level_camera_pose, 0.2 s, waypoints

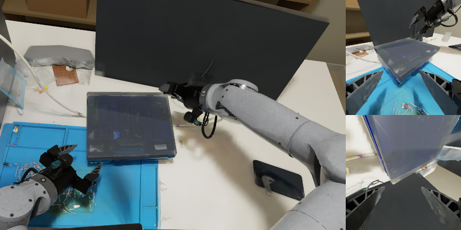R 148 761 581, -56 66 51, -80 -60 -10, 81. L -68 798 371, 47 43 77, 86 0 -52, 83. Camera 893, 17 82 55, 98 -20 0
R537690395444566551420440490081 L483700343547543577586500448083

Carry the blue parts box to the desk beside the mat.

R537696395445566551420441490082 L483706344547543577586500448083
